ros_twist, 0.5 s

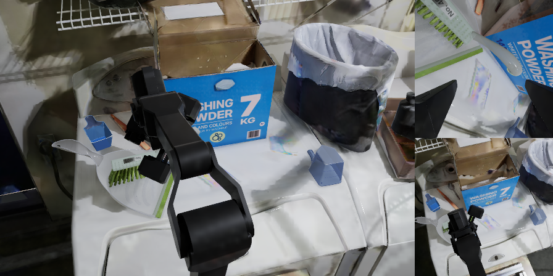R 363 -6 137, 57 -22 -79, 60 -55 58, 85. Camera -249 49 681, 74 -15 -65, -20 -98 0

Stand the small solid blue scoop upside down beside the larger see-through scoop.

twist: {linear: {x: 0.165, y: 0.209, z: 0.017}, angular: {x: 0.86, y: -0.08, z: -0.58}}
gripper: {position: 0.085}
